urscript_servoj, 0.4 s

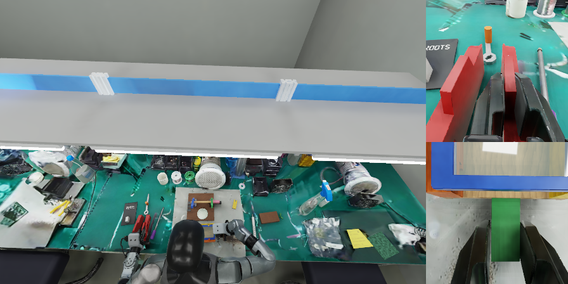R joints -32 -63 42 -22 8 24 58, 186 -107 14, -6 50 -87, 99 13 0, 20. L joints 43 45 7 -11 -49 -30 -6, 171 310 63, 96 6 -27, 6 -100 0, 8. Camera -48 -66 1090, 64 3 -76, 7 -100 2
servoj([-0.5646, -1.0911, 0.7328, -0.3894, 0.1359, 0.4164, 1.0076]) # right
rq_move(192) # right
servoj([0.7578, 0.7902, 0.1137, -0.1990, -0.8503, -0.5250, -0.1134]) # left
rq_move(229) # left

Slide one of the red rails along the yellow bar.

rq_move(255) # right
servoj([0.8959, 0.8552, 0.2088, -0.3568, -0.9141, -0.4931, -0.0671]) # left
rq_move(255) # left
